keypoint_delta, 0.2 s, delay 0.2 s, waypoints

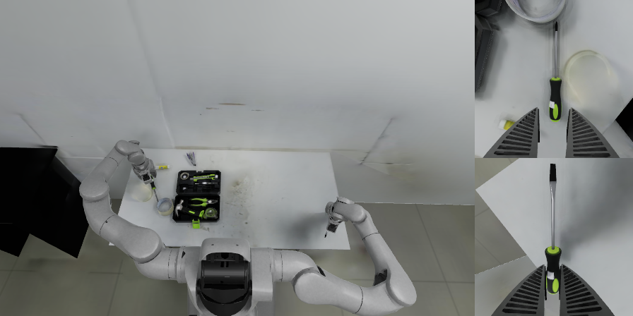R 498 1268 540, 25 90 35, -89 7 45, 21. L -483 1280 755, -9 98 19, -90 0 -43, 45. Camera 1353, 0 82 57, 100 -1 0

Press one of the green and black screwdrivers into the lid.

R406485516465501523500498495 L499500500498501497505501502
